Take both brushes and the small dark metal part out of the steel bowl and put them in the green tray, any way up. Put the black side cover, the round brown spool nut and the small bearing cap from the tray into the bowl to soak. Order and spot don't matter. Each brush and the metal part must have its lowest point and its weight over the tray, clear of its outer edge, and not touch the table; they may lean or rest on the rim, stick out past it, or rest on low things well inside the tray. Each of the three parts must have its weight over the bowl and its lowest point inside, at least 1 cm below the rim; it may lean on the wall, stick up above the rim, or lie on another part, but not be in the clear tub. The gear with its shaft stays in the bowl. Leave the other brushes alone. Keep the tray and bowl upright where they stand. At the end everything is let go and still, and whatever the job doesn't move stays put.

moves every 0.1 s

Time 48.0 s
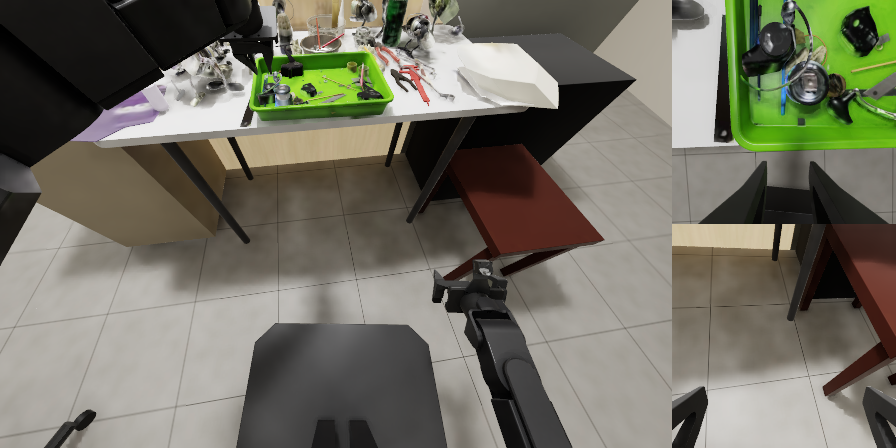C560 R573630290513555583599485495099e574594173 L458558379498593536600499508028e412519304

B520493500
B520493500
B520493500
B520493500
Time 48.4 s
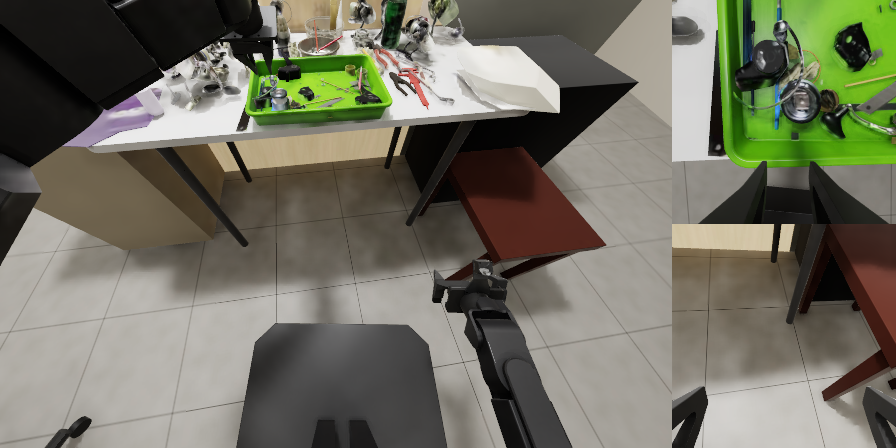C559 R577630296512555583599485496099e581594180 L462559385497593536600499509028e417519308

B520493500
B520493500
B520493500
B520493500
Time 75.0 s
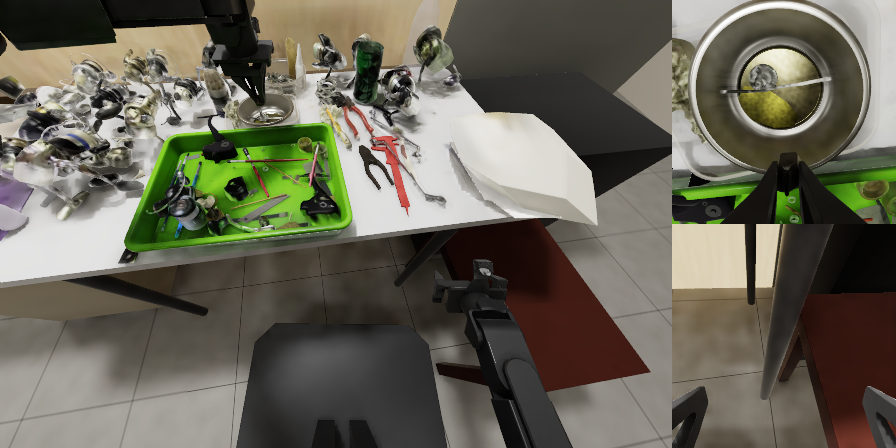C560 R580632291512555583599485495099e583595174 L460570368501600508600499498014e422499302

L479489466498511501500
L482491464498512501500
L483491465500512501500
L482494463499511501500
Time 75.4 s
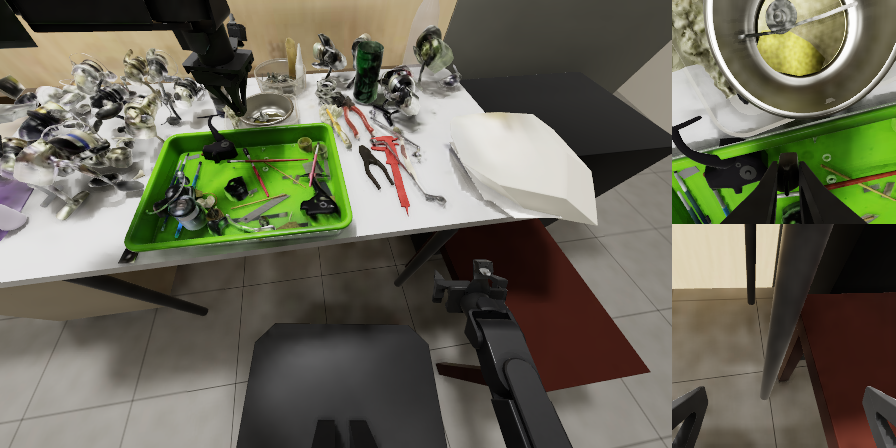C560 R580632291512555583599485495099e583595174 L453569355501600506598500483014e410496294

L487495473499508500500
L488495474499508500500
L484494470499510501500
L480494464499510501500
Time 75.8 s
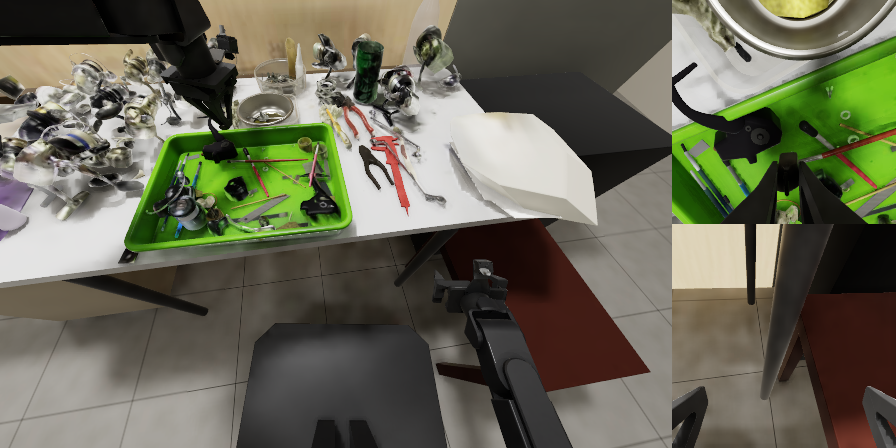C560 R580632291512555583599485495099e583595174 L448569345501600503595501470014e401495287

L485494475500506500500
L488499475499508500500
L486503471499511501500
L483504466498511500500
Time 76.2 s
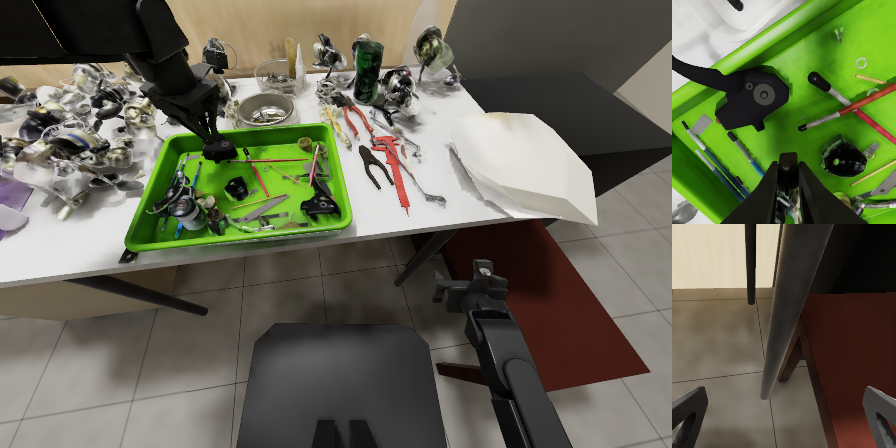C560 R580632291512555583599485495099e583595174 L442571335500600502590500457014e394496280

L485513473499506500500
L491519483500503500500
L496522486
L497517488
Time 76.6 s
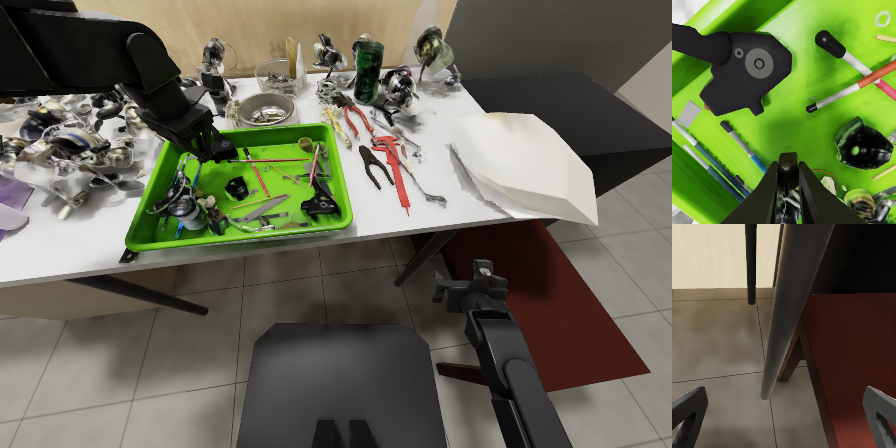C560 R580632291512555583599485495099e583595174 L439577330500600502588501453014e390498276

L496514491
L498513496
L498515495e497513500
L498514495e497513500
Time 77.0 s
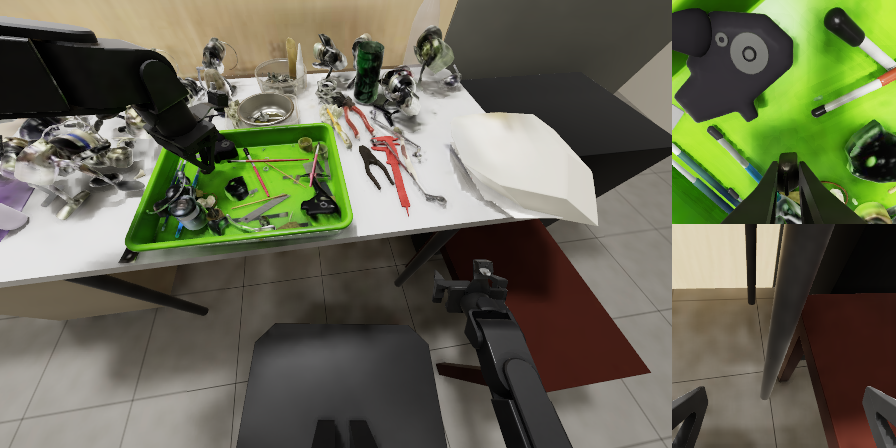C560 R580632291512555583599485495099e583595174 L439583328499600501588501452014e390501277

L500509497
L498503500
L498503500
L498505500
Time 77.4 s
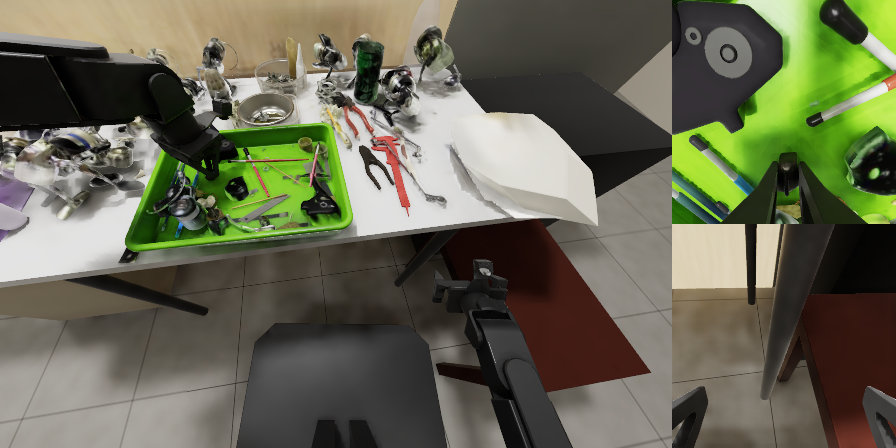C560 R580632291512555583599485495099e583595174 L439586328500600500588500452014e390504278

L498506500
L497503500
L497500500
L497500500
L498500500
L497500500
L497500500
hold
L498500500
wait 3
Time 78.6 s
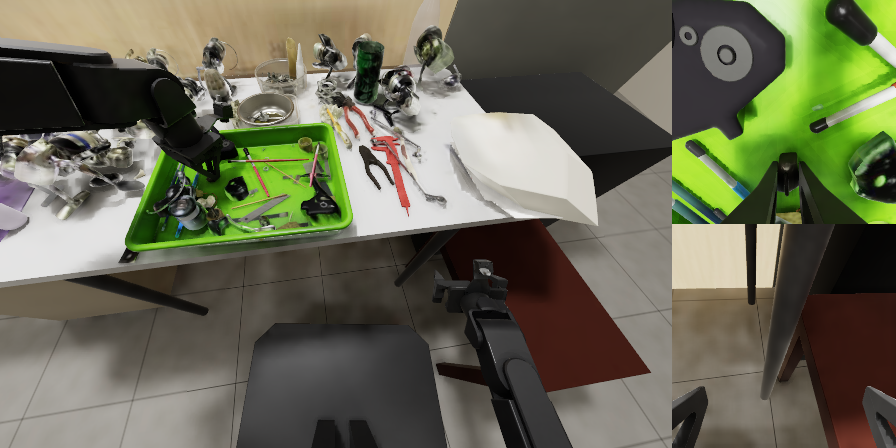C560 R580632291512555583599485495099e583595174 L439587328500600501588500452014e390504278

L499500500500500500521
L499500500500500500521
L501499499500500500514
hold
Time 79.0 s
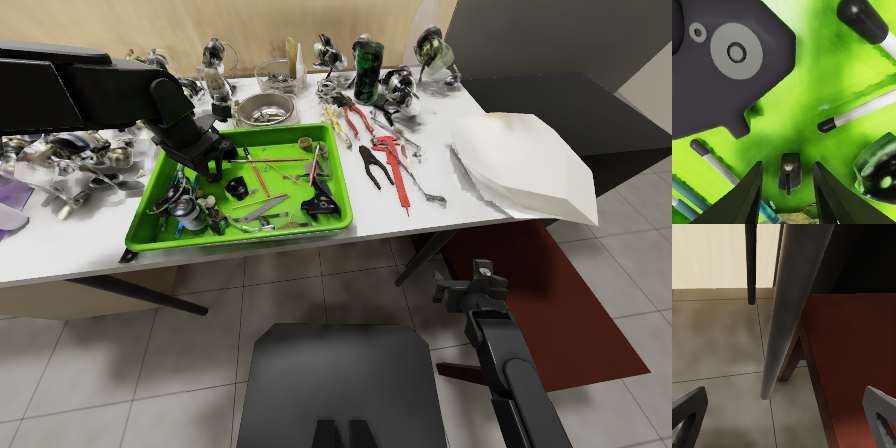C560 R580632291512555583599485495099e583595174 L438588328500600501588500453034e390504278

L501499499
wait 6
L500491501
L500483501
L502468500
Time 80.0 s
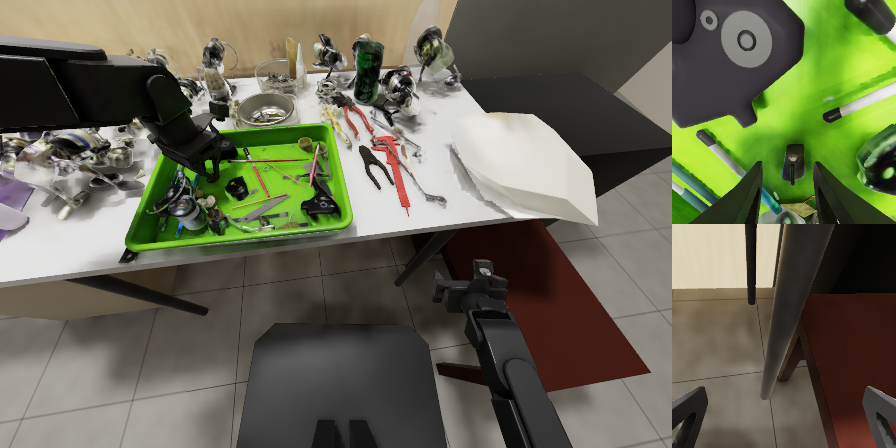C560 R580632291512555583599485495099e583595174 L437585327499600499589501453034e389503277

L505455500
L511460494499502500500
L514472486496503502500
L520488476491505505500
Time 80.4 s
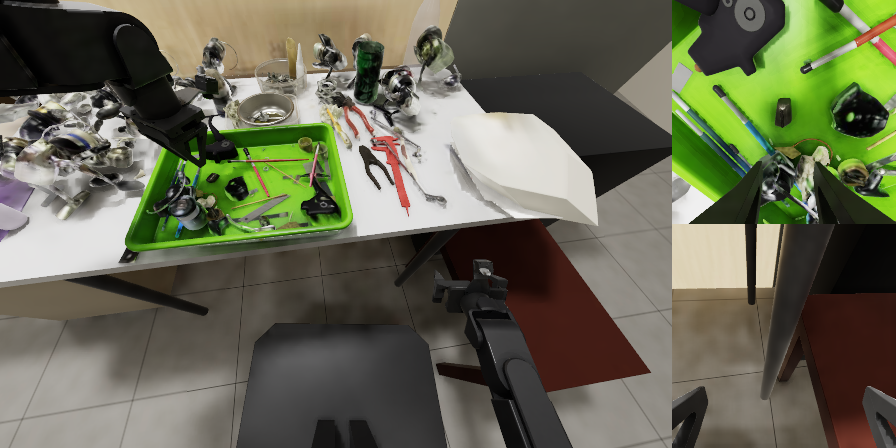C560 R580632291512555583599485495099e583595174 L438573323496600494589501454034e389498274

L523495474490506505500
L524499477491507505500
L517502480492505504500e517485514
L514502484494504503500e516485512
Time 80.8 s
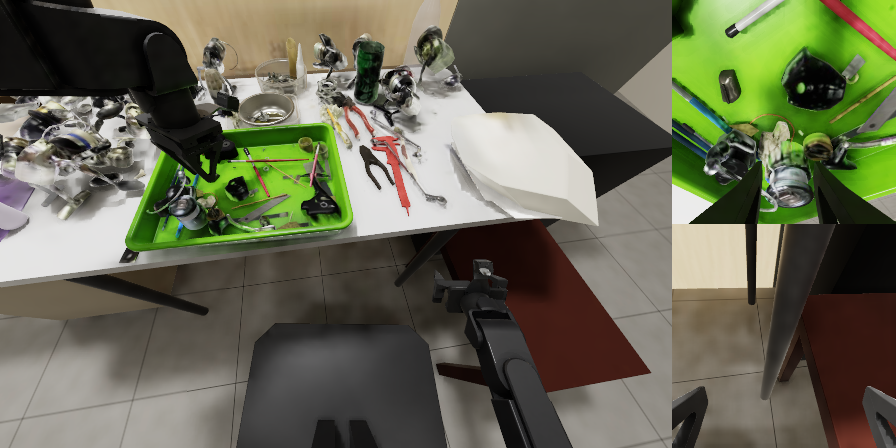C560 R580632291512555583599485495099e583595174 L445573315490598483586500449034e393495279

L509500489496504504500
L509501489496503502500
L508501489496502502500
L508501490496502502500
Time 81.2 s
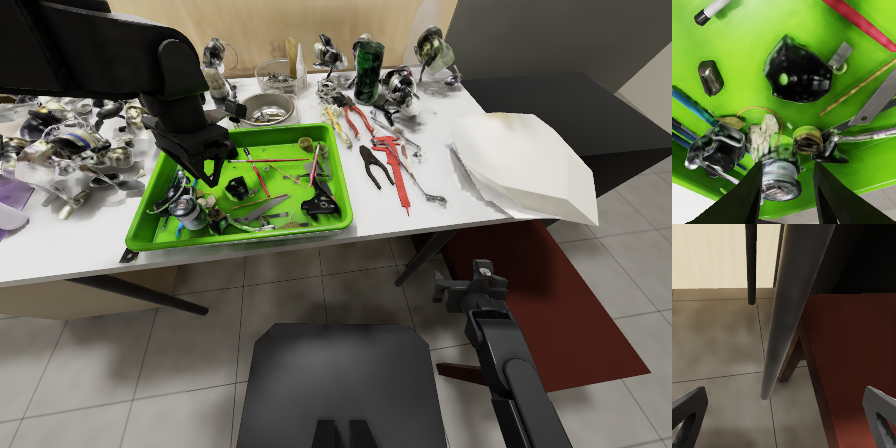C560 R580632291512555583599485495099e583595174 L447574312486597479585501448034e396493281

L508502491497502502500
L507503491497502501500
L507503490496503501500e510493507
L506502492496502501500e510492507
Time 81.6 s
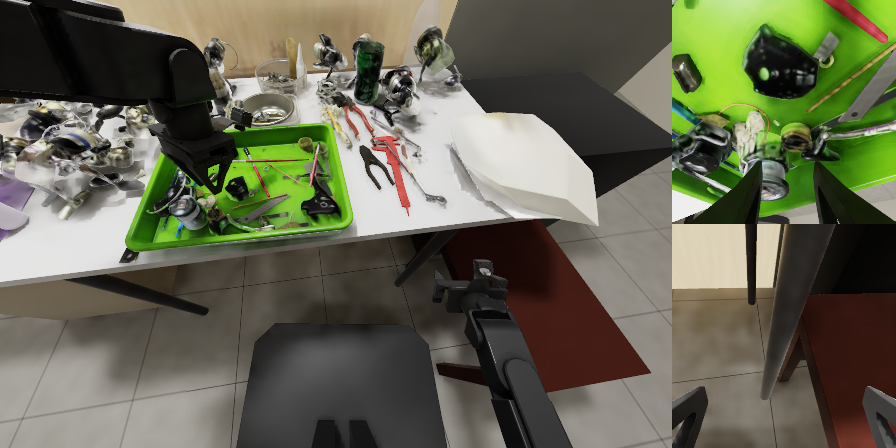C560 R580632291512555583599485495099e583595174 L449575309485596476585500447034e398492283

L504499496498502502500
L503497499
L502498498
L503498498
L503498499
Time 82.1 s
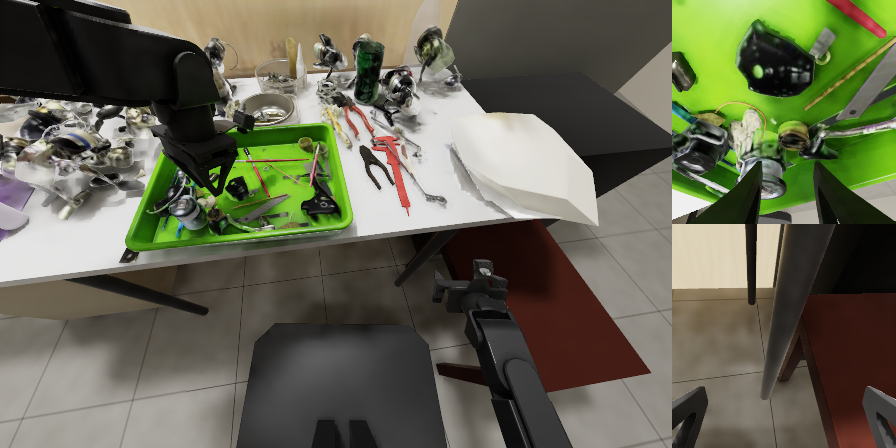C560 R580632291512555583599485495099e583595174 L449575309484595475584500446034e399491284

L502498499
hold
hold
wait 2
L500506499
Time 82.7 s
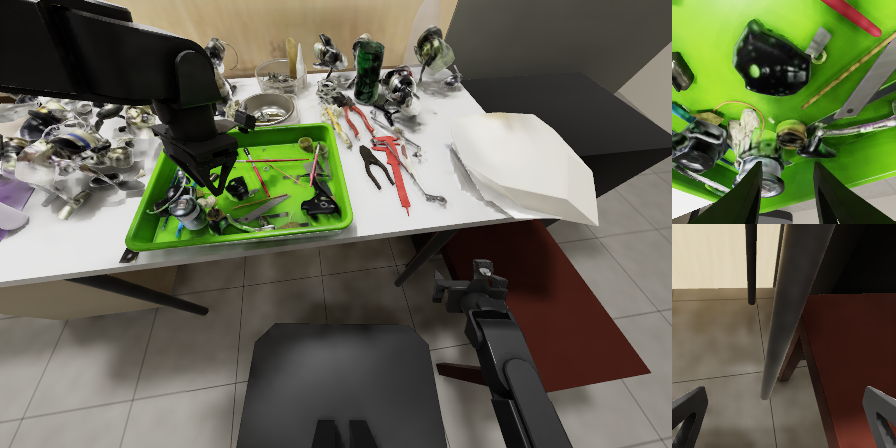C560 R580632291512555583599485495099e583595174 L450575309484595475584500446034e400491284

L500513497
L500520494
L500524492
L499523492
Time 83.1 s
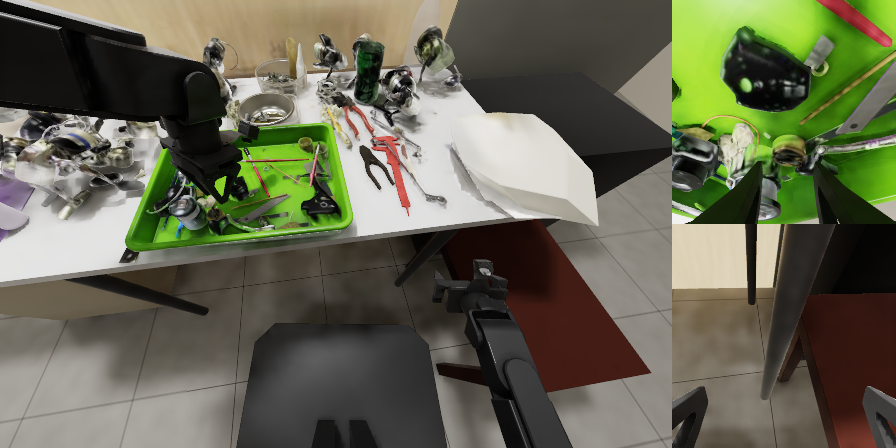C560 R580632291512555583599485495099e583595174 L450580308484596476584500446034e400494285

L499517494
L498513494e495514501
L497512493e494514499
L498511492
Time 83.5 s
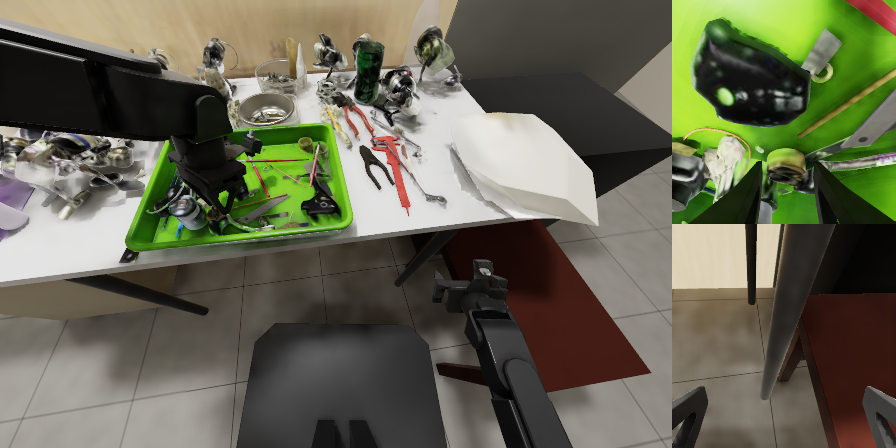C560 R580632291512555583599485495099e583595174 L449585305482595474584501445034e400497287

L497507496
L496507495
L496508493
L496507493
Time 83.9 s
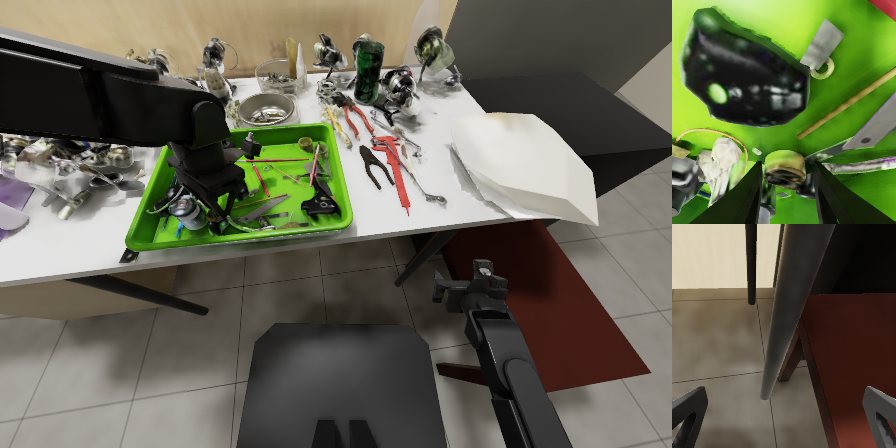C560 R580632291512555583599485495099e583595174 L449586304483595475584501445034e399498286

L497505496
L497505497
L497505497
L497505497
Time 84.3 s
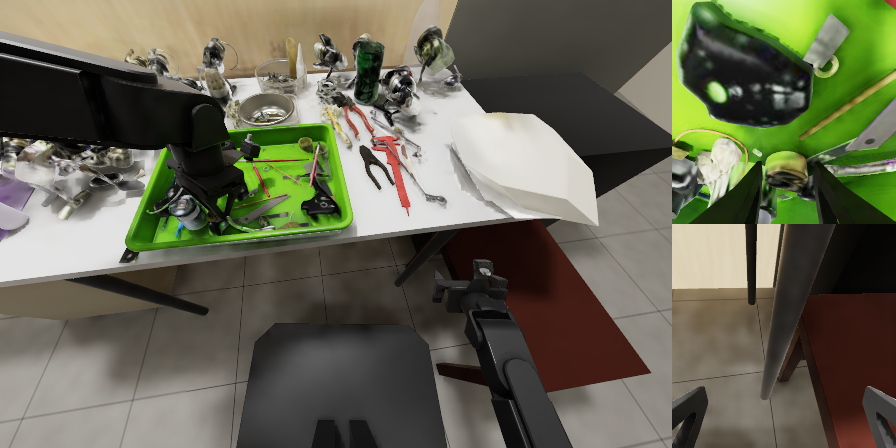C560 R580632291512555583599485495099e583595174 L448586304483595475584501445034e399498286

L499503498
hold
hold
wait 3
L500500499500500500495
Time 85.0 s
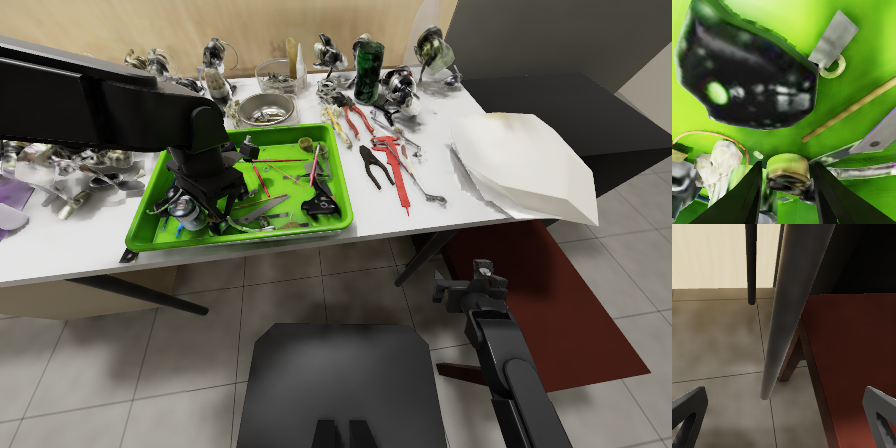C560 R580632291512555583599485495099e583595174 L448587304483595475584501446033e398499286

L500500500500500500495
L500499501500500500490
L500498502501500500490
L500498502501500500490
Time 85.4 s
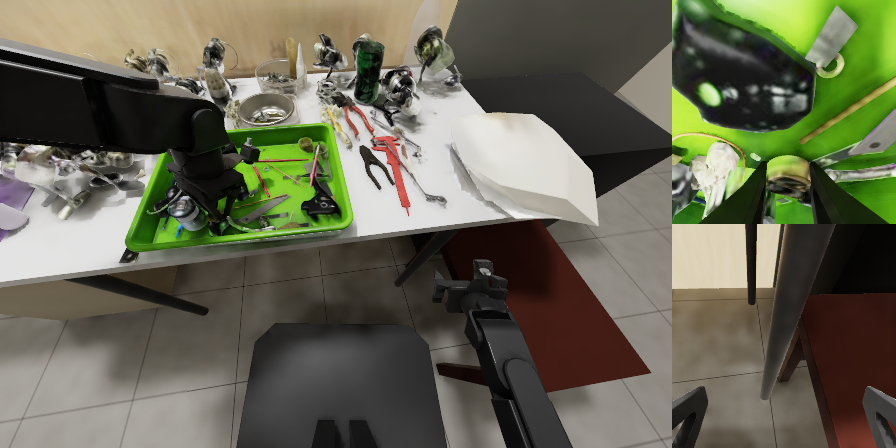C560 R580632291512555583599485495099e583595174 L448587303483595475584500446028e398499286

L500498502501500500495
L500498502501500500495
L500498502501500500495
L500498501501500500505
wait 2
L501494503
L502490504
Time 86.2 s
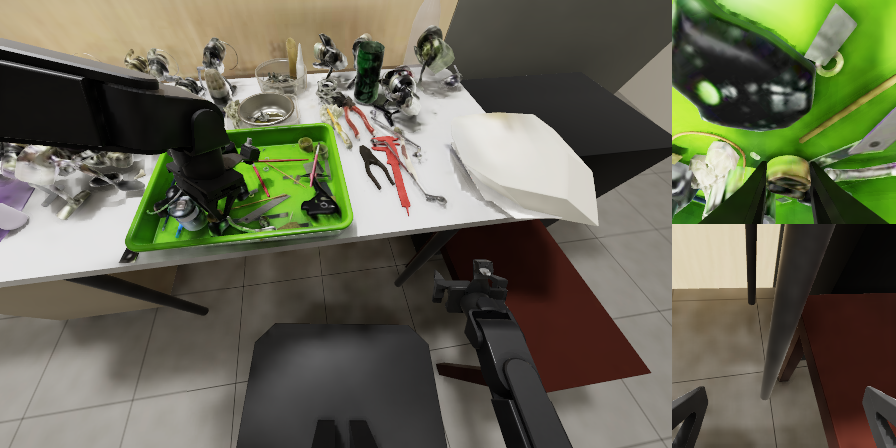C560 R580632291512555583599485495099e583595174 L448587303483595475584501445028e398499286

L505478510
L509467516
L514460531503499499500
L515459542504498499500
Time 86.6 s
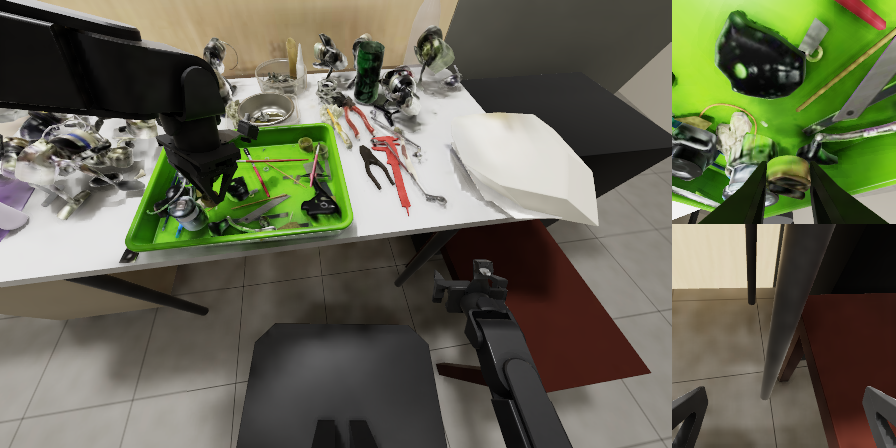C560 R580632291512555583599485495099e583595174 L451576308483595474584500445028e400494285

L512470547506496498500
L508481547507493497500
L506488543506492497500e516489509
L505492528504495498500e515488507
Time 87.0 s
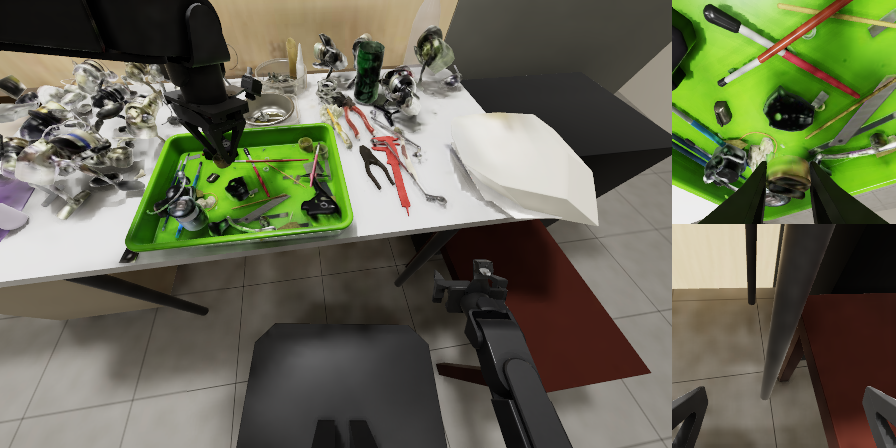C560 R580632291512555583599485495099e583595174 L454569323489597480587500451028e404490288

L502493529505496501500
L501498533504495499500
L502500541504493498500
L502501527502495499500
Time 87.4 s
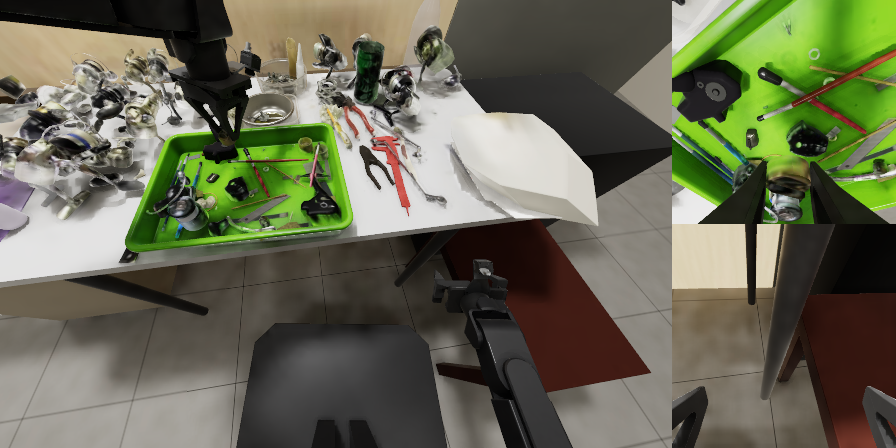C560 R580632291512555583599485495099e583595174 L454567336490599486590503456028e409488290

L503503526502495498500
L505501533504495497500
L506501541505493497500
L505501527503495498500
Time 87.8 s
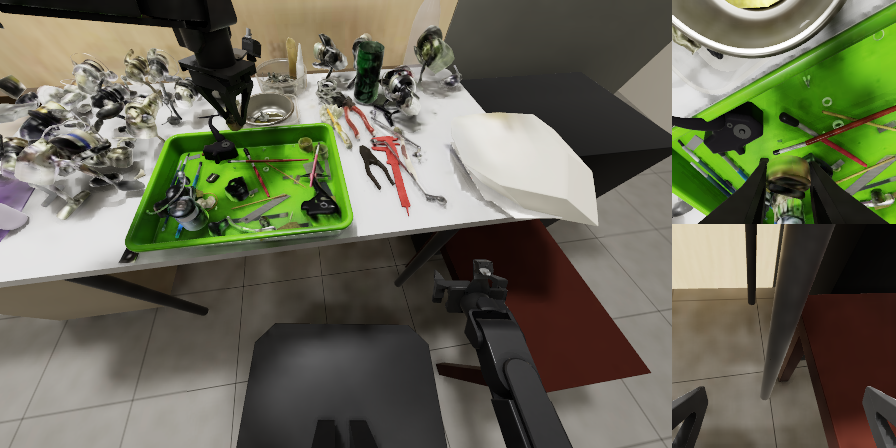C560 R580632291512555583599485495099e583595174 L455567347493599491592503461028e413490294

L504501527503495498500
L504502533504495497500
L506502541505493497500
L505501526502495498500
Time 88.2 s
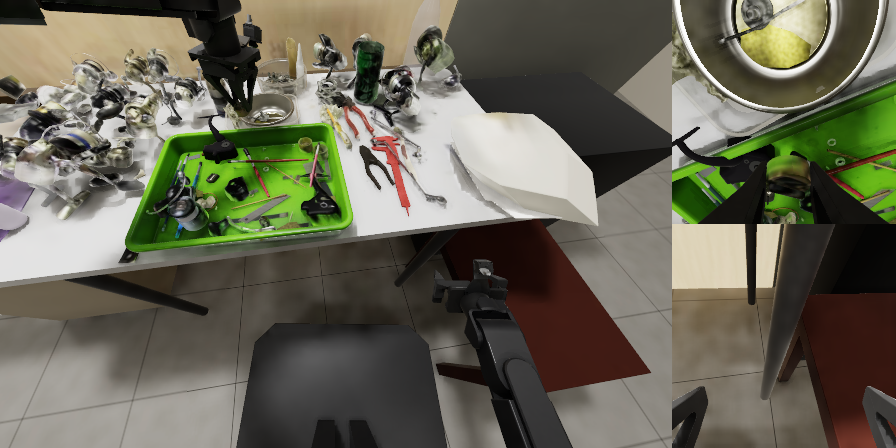C560 R580632291512555583599485495099e583595174 L456567359496600497594503467028e418493298

L504504526503495498500
L504507532504494497500
L505510538504493497500
L505519531503495497500
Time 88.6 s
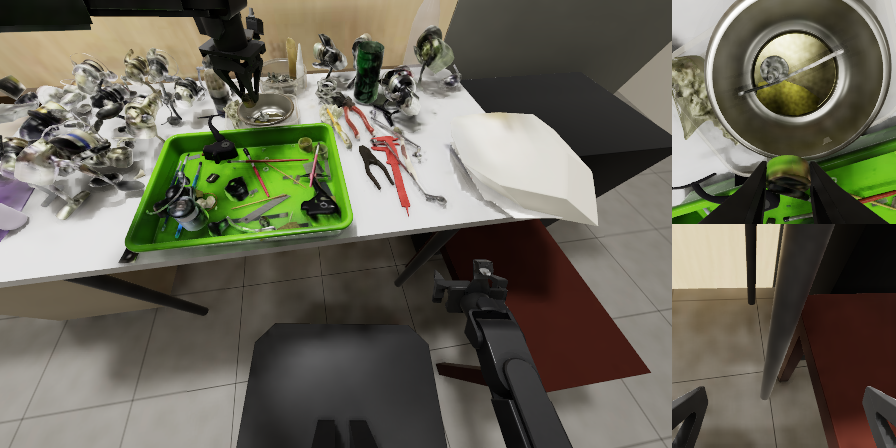C560 R580632291512555583599485495099e583595174 L457570370499600503596502472028e423497302

L503523522502496498500
L501526514500496498500
L503517508
L504513505
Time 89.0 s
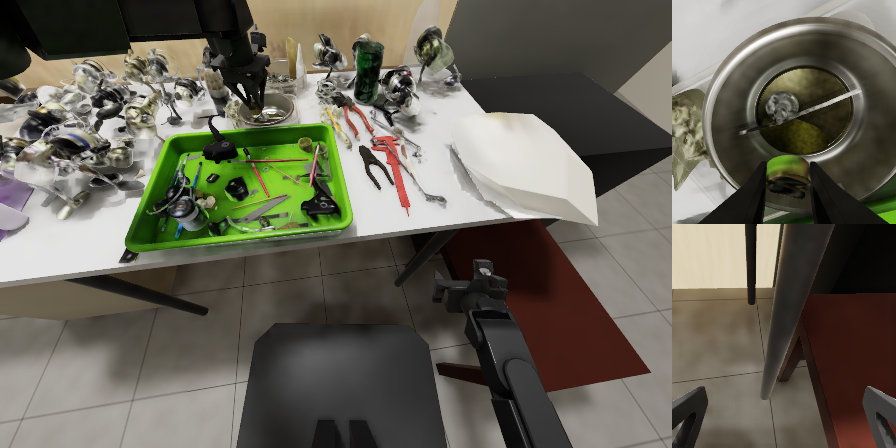C560 R580632291512555583599485495099e583595174 L456577375500600504597501476028e427502305

L505511503
L505515501
L505515500
L505512500
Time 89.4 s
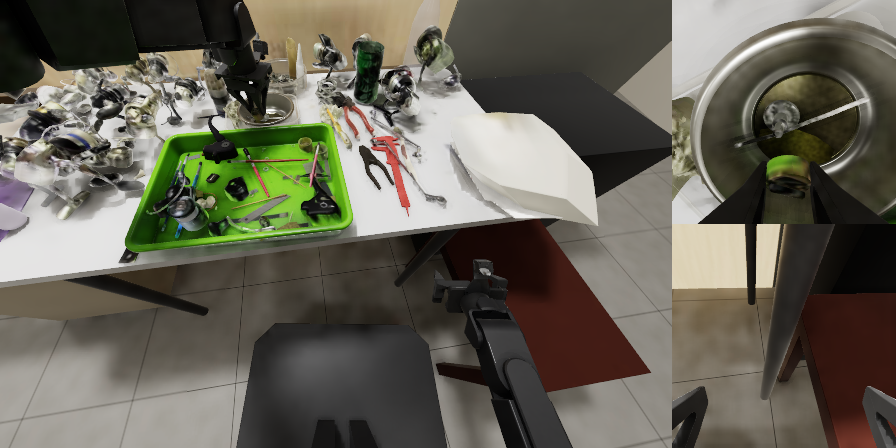C560 R580632291512555583599485495099e583595174 L456581375501600504597500476028e427505305

L505509501
L504509501
L504511501
L504511500
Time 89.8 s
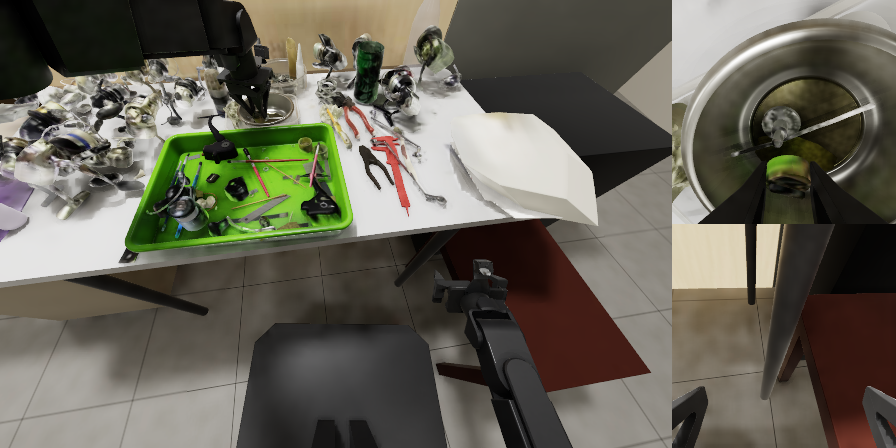C560 R580632291512555583599485495099e583595174 L456584375501600504597500476028e428506306

L504508500
L504504500
L504503501
L504503501
L504503501
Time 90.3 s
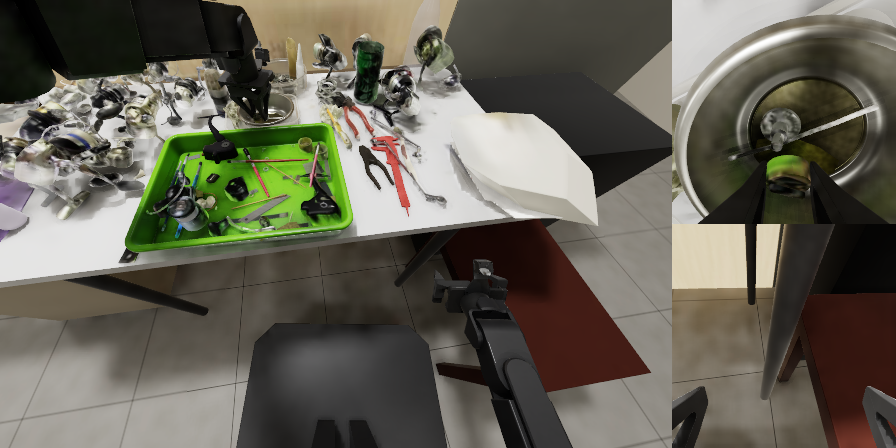C560 R580632291512555583599485495099e583595174 L456584375501600504597500476028e428507306

L504503501
L504503500
L502502500
hold
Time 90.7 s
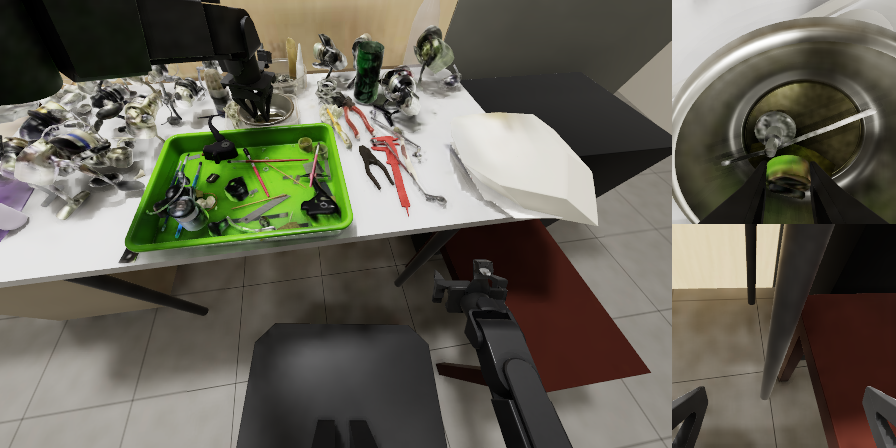C560 R580632291512555583599485495099e583595174 L457585375501600504597500476028e429507306

hold
hold
L501500500500500500514
L501500500500500500508
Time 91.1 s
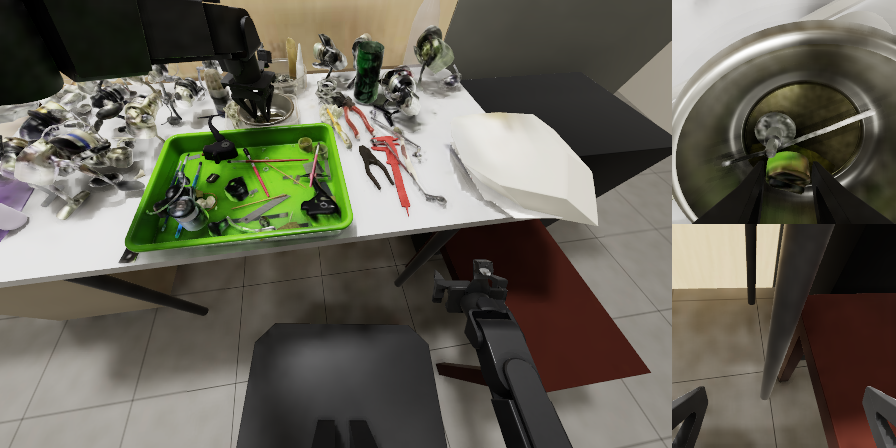C560 R580632291512555583599485495099e583595174 L457585375501600504597500476034e429507306

hold
hold
hold
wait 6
L500492500
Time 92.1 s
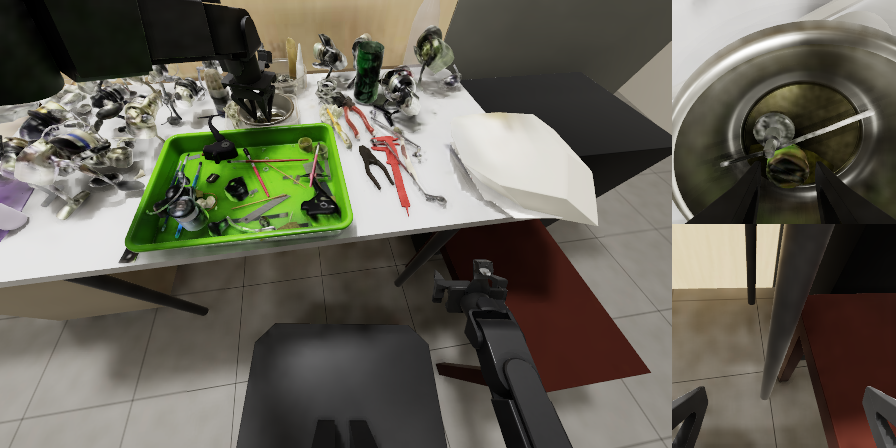C560 R580632291512555583599485495099e583595174 L458585375501600504597500476036e429507306

L500484500
L501469498
L501455498
L506455487502500499500
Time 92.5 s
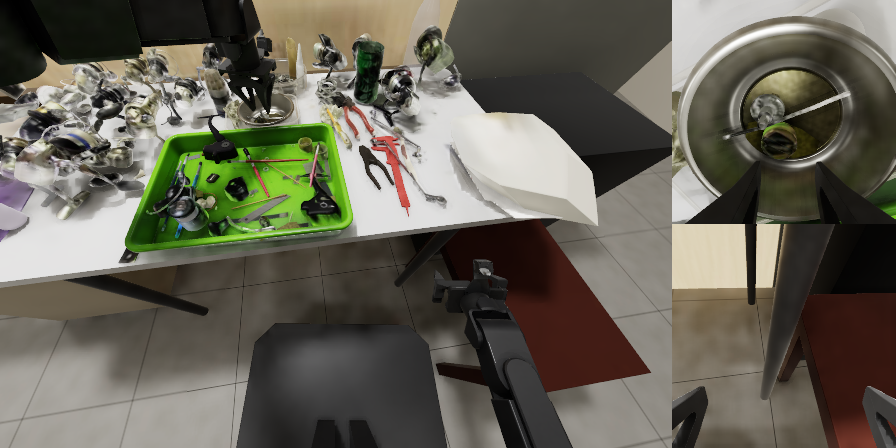C560 R580632291512555583599485495099e583595174 L459576374500600503597501477036e428502305

L503466474500497499500
L503483472
L507491469498501500500
L508494465498499500500
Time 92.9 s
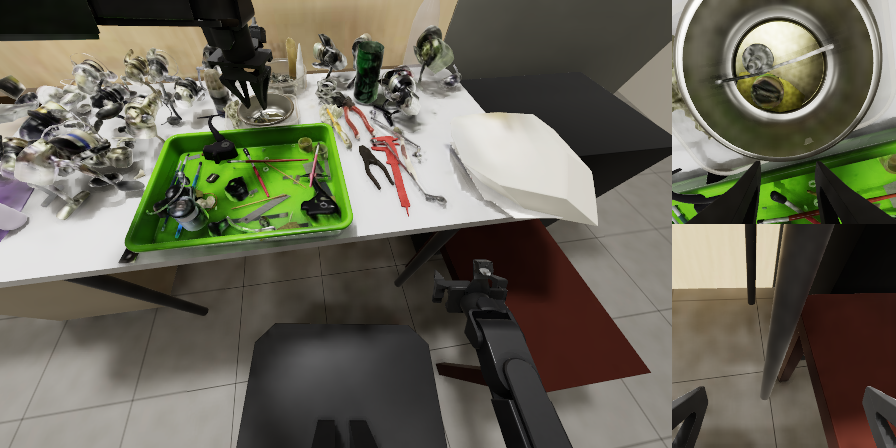C560 R580632291512555583599485495099e583595174 L461572364500600501598500482036e422497301

L508494461498499500500
L507495461498499500500
L508497460498500500500
L507497461498500500500
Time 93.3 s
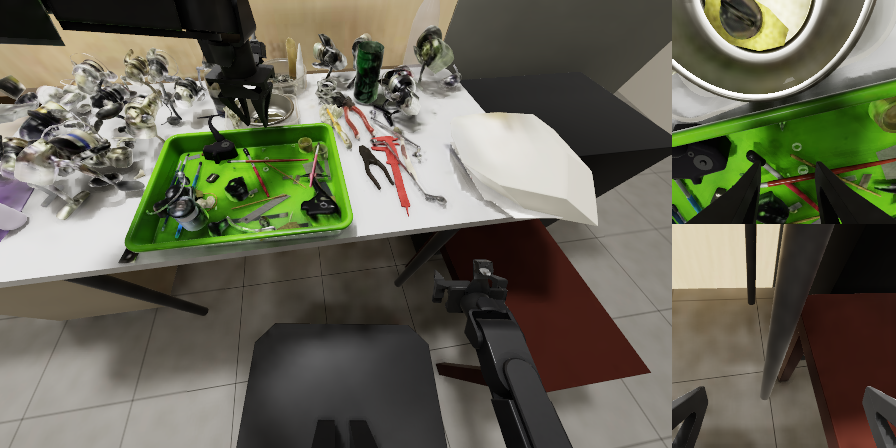C560 R580632291512555583599485495099e583595174 L463573349499600497599501486036e417495298

L507496461498499499500
L508495461498499499500
L508495461498499500500e484505492
L508496461498499500500e485509493
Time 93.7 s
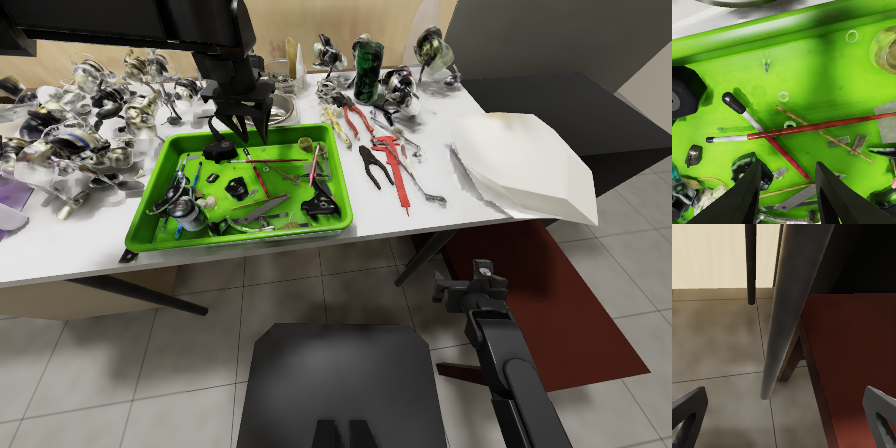C560 R580632291512555583599485495099e583595174 L466571336499600495600501492036e412495295

L509501460498500498500
L507506456496499499500
L507503458496499500500
L508502460497500500500e490519498
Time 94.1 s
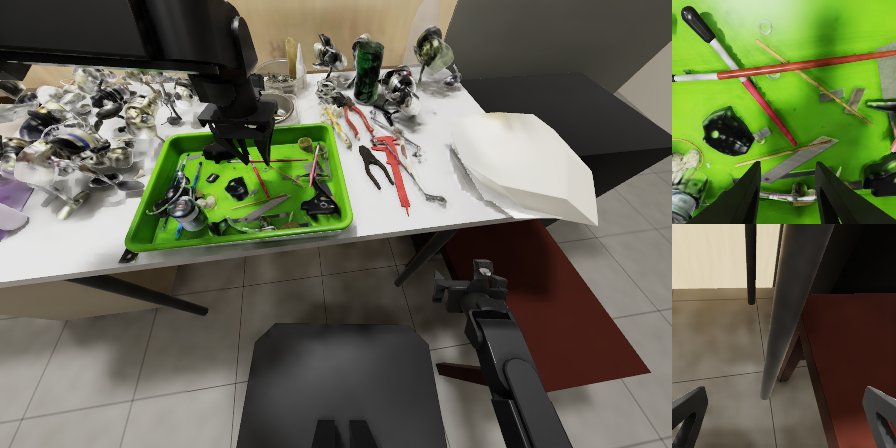C560 R580632291512555583599485495099e583595174 L468573322498600492600501496036e409499294

L506503464497500499500e490522499
L505504472497500498500
L501500479
L502498482499499499500
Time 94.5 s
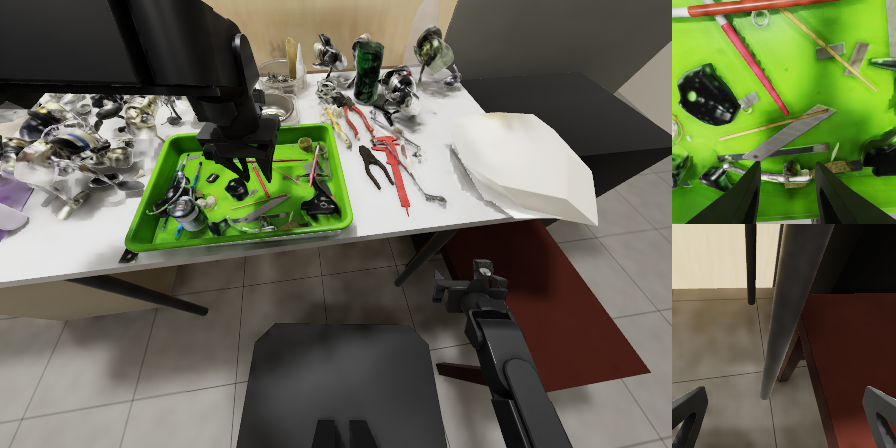C560 R580632291512555583599485495099e583595174 L470574313499599490600500498036e408505295

L502501480
L501502483
L500500486
L500500488499500500500
